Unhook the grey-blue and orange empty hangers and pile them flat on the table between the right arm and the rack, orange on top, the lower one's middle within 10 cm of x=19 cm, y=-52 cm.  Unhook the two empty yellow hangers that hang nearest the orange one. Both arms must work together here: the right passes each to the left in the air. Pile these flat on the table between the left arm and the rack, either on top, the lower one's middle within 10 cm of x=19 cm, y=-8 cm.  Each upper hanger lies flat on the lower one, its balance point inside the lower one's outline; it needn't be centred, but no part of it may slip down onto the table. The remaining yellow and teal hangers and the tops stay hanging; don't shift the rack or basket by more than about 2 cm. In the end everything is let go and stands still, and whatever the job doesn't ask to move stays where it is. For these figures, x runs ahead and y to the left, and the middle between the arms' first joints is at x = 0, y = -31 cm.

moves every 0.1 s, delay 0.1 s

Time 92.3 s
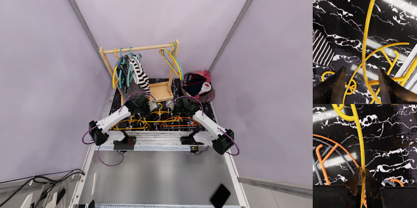C559 R528701351434570526526488596005 L477699348540587530540513409043

L507518503
L507515503
L506513502
L505510501
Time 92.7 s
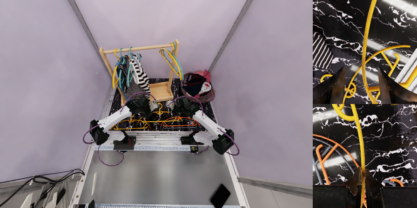C559 R528701351434570526526488596005 L478701348540587529540513409043

L504510501
L503510500
L503510500
L502509500
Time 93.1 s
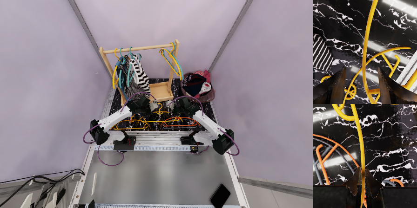C559 R528701351434570526526488596005 L479702349541587529539512409043

L502505500
hold
hold
hold
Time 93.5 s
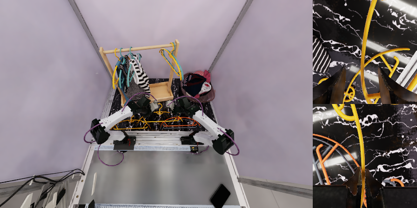C559 R528701351434570526525489596005 L479704348541587528539511409043

hold
hold
L499500500500499500460
L499500500500499500460
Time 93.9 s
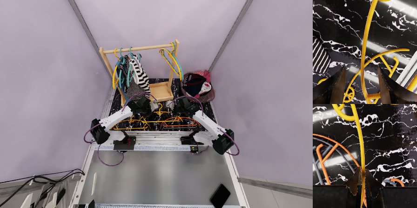C559 R528701351434570526525489596005 L479704349541587528539511409036

L499500500500500500470
L498499500500500501495
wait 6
R500500500500500500527
R500500500500500500527
